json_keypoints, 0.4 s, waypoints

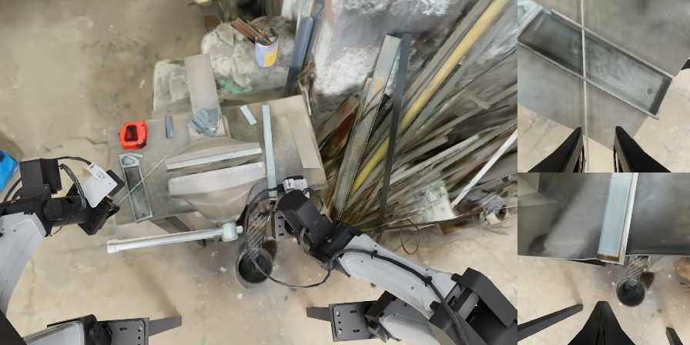R 254 -104 38, 50 33 -80, 19 -94 -27, 0. L 289 286 53, 30 -35 -89, -71 -70 4, 23. Camera 53 -16 885, 34 -5 -94, -7 -100 3
{"right": {"points": [194.2, -143.8, 134.3, 252.1, -94.9, 40.7, 255.9, -113.8, 35.4]}, "left": {"points": [253.6, 328.1, 159.9, 273.8, 270.8, 54.1, 304.3, 301.2, 52.3]}}

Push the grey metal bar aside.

{"right": {"points": [222.8, -139.9, 114.9, 282.3, -89.2, 23.3, 286.2, -107.9, 17.7]}, "left": {"points": [264.2, 328.3, 128.1, 287.3, 272.7, 22.2, 317.2, 302.8, 21.4]}}
